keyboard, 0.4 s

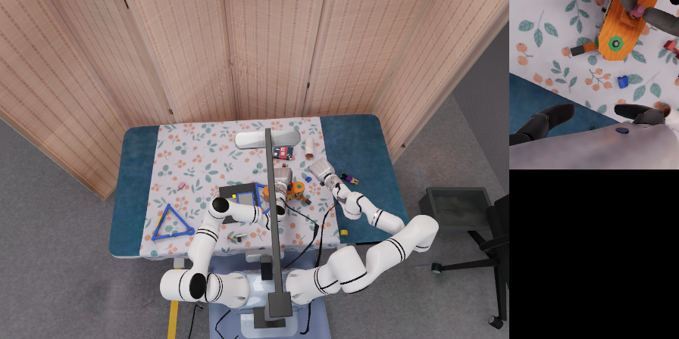R 253 1176 567, 0 100 1, -50 -1 87, 44, tips -9 93 126, -21 128 150, -26 82 95, -39 82 75, -56 86 66. L 140 1216 559, 65 76 -2, 3 0 100, 12, tips 13 96 110, 38 116 137, 39 81 90, 54 82 79, 65 87 60. Camera 1359, -2 89 46, 100 2 0

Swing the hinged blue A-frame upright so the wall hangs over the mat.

R> z6 L> a4 r5 s1 i1 l1 x12
